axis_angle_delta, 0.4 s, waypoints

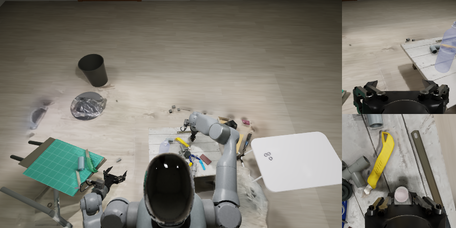R 589 -148 12, 0 0 -100, 96 -26 0, 30. L 297 334 177, 78 -22 -59, -26 -97 1, 97. Camera -96 -15 1413, 55 2 -84, 2 -100 -1

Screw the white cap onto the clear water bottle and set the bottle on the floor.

right position: -1.2 0.6 9.7; rotation: 0.72 -0.64 0.26 25.3; gripper: 0.0
left position: 2.4 -7.0 3.9; rotation: -0.48 0.31 -0.82 20.9; gripper: 5.2
